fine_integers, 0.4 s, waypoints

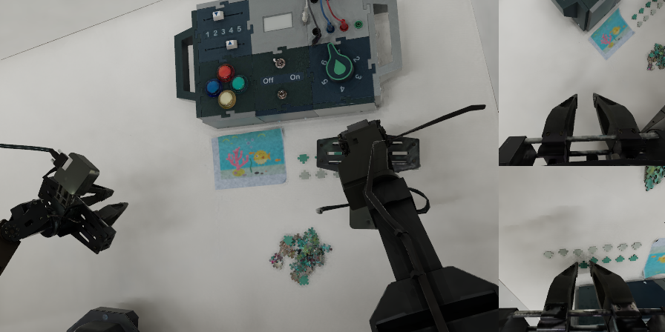R 366 -159 33, 1 3 -100, 0 100 3, 20. L 282 265 137, 24 -22 -94, -61 -79 3, 30. Camera 292 -200 859, 7 29 -95, 2 -96 -29
36596,-15925,3282,0,31343,508,2007,28228,26550,13683,28138,-9603,4581,2969

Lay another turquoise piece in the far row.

37605,-16925,1603,-1021,31302,288,1428,28214,26546,13686,28141,-9583,4559,2978
